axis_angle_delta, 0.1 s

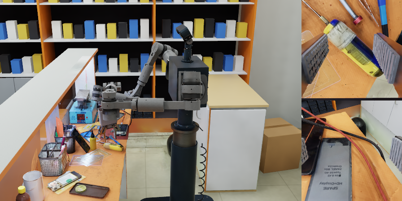R 372 -444 85, -43 -76 -48, -87 50 -1, 81. L 429 -10 70, -4 -16 -99, -96 -28 8, 52. Base. Camera 374 1737 929, -10 -93 -34, -99 10 0

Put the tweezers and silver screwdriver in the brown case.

right position: 0.0 0.0 0.0
left position: -0.9 -1.9 -0.5; rotation: 0.14 0.01 0.99 8.2; gripper: 5.4
base: 0.0 0.0 0.0
